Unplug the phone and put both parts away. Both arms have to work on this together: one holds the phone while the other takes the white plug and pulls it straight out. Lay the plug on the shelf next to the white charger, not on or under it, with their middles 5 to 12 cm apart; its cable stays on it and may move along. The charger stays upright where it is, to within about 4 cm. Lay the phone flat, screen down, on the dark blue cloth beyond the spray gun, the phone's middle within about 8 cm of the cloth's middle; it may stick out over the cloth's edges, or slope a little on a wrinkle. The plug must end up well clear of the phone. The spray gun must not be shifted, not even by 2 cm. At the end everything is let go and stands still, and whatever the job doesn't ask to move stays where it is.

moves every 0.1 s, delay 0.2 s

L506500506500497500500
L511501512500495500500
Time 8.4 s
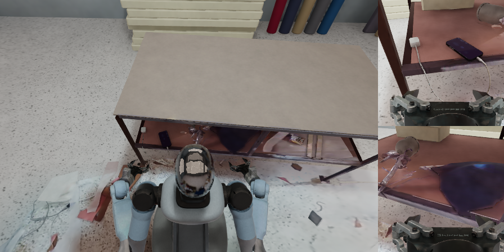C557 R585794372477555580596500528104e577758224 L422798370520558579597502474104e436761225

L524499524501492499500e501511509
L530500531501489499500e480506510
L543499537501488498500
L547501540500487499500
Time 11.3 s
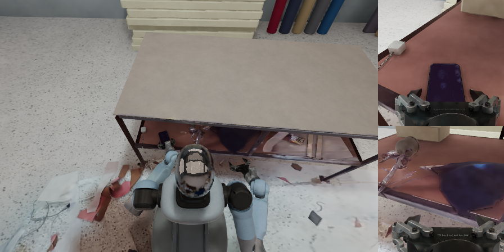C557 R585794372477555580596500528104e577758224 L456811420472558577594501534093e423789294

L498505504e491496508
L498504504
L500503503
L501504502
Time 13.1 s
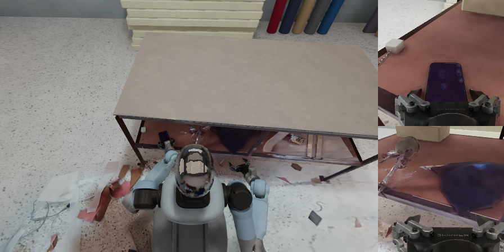C557 R585794372477555580596500528104e577758224 L455814423472557577594500534088e419787297

L502501499499500500460
L502501499500500500460
L501501500500500499460
hold
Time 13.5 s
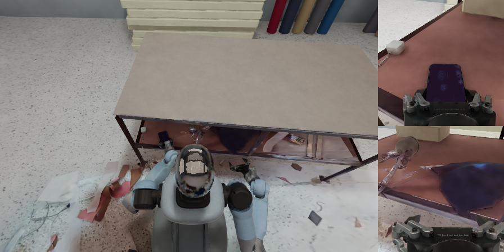C557 R585794372477555580596500528104e577758224 L455814423471556578594500534075e419787297

hold
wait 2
R493497505500500502500 L500495500501500499490
R486494509500500504500 L500490500502500497490
R474486518500500508500e519506512 L501477500506499493490
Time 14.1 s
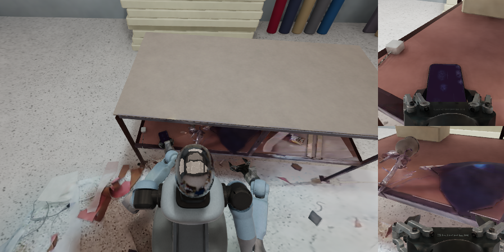C557 R585794373477556580596500528104e578759225 L455814423472556578594499534075e419787296

R466482524500501511500e524511518 L500465502509497489490
R456480528500500512500 L502466503511497484490
R451477532500500514500 L504470504513498480490
R449478531499499514500e571492543 L503474502512498479490e503500472
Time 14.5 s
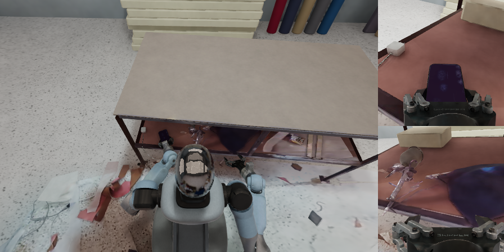C557 R575789381472553580596513525104e586761230 L456806423478554581592485535075e419787293

R449479531498499513500e554504551 L503475502512497479490e508501471
R448480530498499514500 L503475502512497478490
R446478530498499515500 L503476502512498478490
R446481530497500516500e501532560 L502476502511498478490
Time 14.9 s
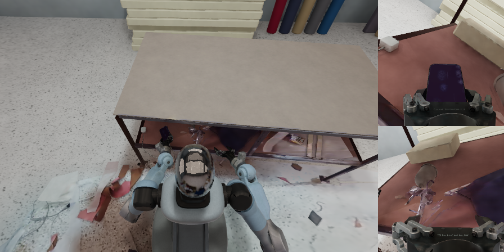C557 R555780394462547579591534523104e607763247 L459798424492545589581451532075e419787283

R446483529497500516500 L502478502509499477490
R444486527495500517500 L501477502507500477490e515501481
R442488526494500518500e476528555 L499477502506500477490e516502483
R442491524493500518500e480520552 L500478502505501477490
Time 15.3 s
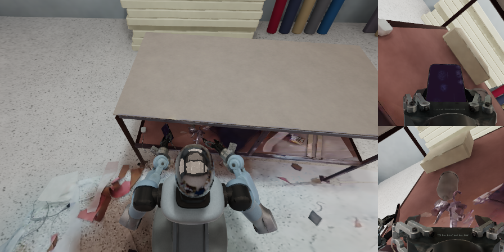C557 R533773406452541577580556520104e605777270 L463790424506534594559423525075e421786274

R442496521491499518500 L499480502504502477490
R440497519490499519500 L499479502504503477490
R440500518489500519500e469512537 L499481503504503477490
R439503516488499519500e475507535 L499482503504503477490
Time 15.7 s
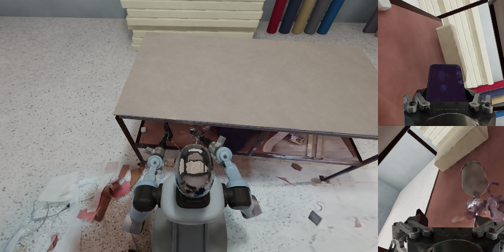C557 R510769415441535573562578512104e592787289 L465783424520525595528406519075e426787269

R440505514488498518500 L499483502503503477490e502500498
R446505513488499517500 L498486502502502481490e498499500
R452505512489499515500e479502522 L499488502502502484490
R463504510492499511500e495498522 L500490502502502488490
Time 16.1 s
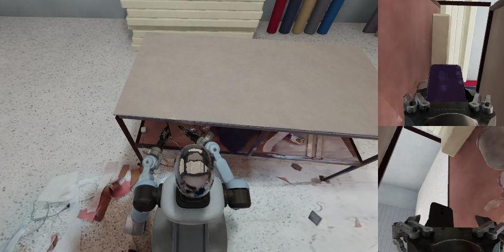C557 R485769422432528567537593499104e579791301 L466776425532512594495401515075e429787267

R472504508495499508500 L499492502502501492490
R481503505496500506500 L498494502501500497490e491497501
R488503503497500503500e510495514 L498496501e487496502
R494501502e516494514 L500496501
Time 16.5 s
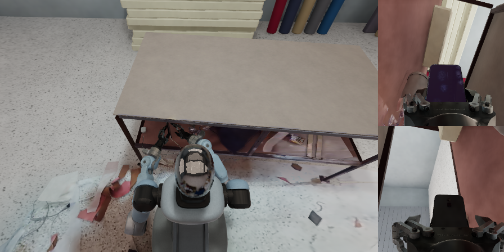C557 R471770425427524564522597489104e573792308 L467774425536506593479403514075e429787267

R499501501 L501495501
L500495501
L500495501
L500496501
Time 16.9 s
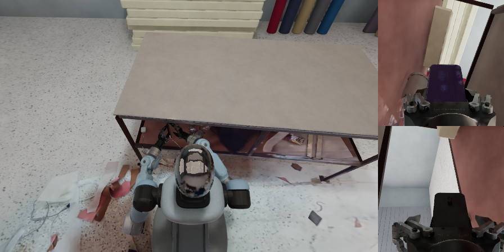C557 R469771426426523563520597488104e575791311 L466774425536506593479403515075e426786267

L500497500
hold
hold
hold
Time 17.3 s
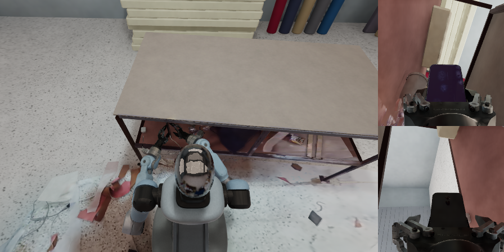C557 R469771426426524563520597488104e575791311 L466773425536506593479403514075e426786267

hold
R495502504500500501490
R489504509499501501490
R486507511499501500493e503494520
R486506511e509491524
R491506509
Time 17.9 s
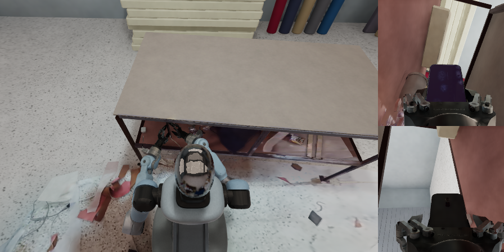C557 R466771428427523564519597487096e574790313 L466773425536505593479403514075e426786267

R492504506
R495502503500500500460e505496509
R498501501500500500460e507496507
R501501501500500499460
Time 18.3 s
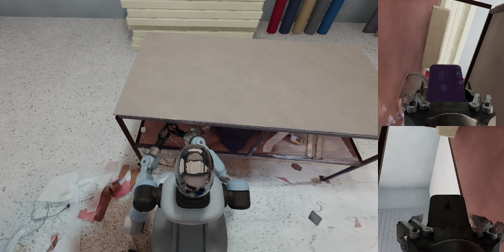C557 R463773431427523564519597487090e576788319 L466773425536505593479403514075e426786267

R500500501500500500460
R500500500500500500460
R500500500500500500460
hold
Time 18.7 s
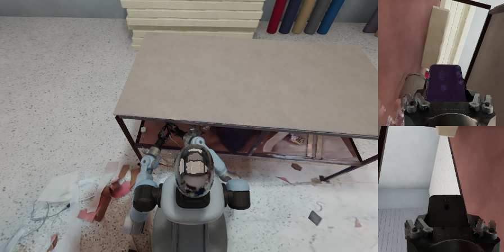C557 R463773432427523564519597487077e577787321 L466773425536505593479403513075e426786267

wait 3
L501501500500500500517
L501501500500500500517
L500501500500500500515
R499499500500500500460 L498500501500499500508
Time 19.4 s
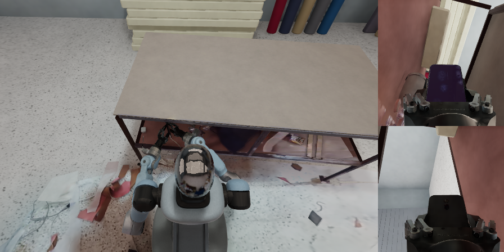C557 R463774432427524564520597487075e577787321 L467773425536505593480403513079e426786267

R499499500500500500460 L498500501
R499499500500500500460 L498500501
hold
hold
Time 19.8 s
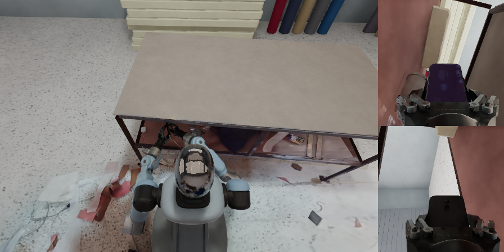C557 R463774432427524564520597487075e577787321 L467773425536505593480403513090e426786267

L495499493
L492499485
L494498473
L497496465
L503495460503501501460
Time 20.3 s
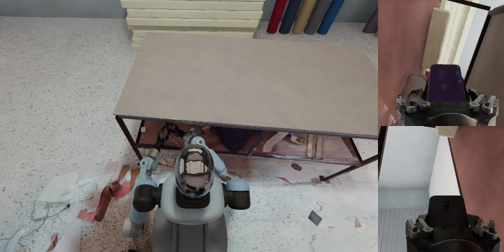C557 R463774432427524564520597487075e577787321 L465773421535505593479403513090e426784262

L507494460505502503460
L511497469503502502460
L512496479501501500469
L512496493500500500480
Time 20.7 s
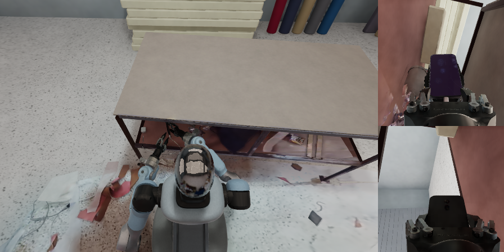C557 R463773432427524564520597487075e577787321 L466771407537502593482402509054e426777248

L511497502500500500490e495501504
L509497506e492503509
L507498506
L503500503
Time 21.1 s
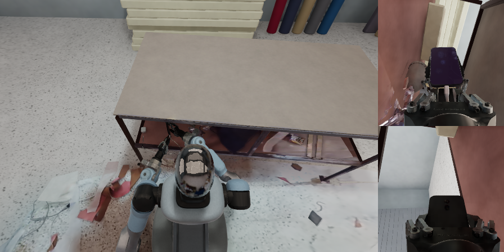C557 R463773432427524564520597487075e577787321 L470770404537502593482402509029e426775245

hold
hold
hold
L500501500499500500472
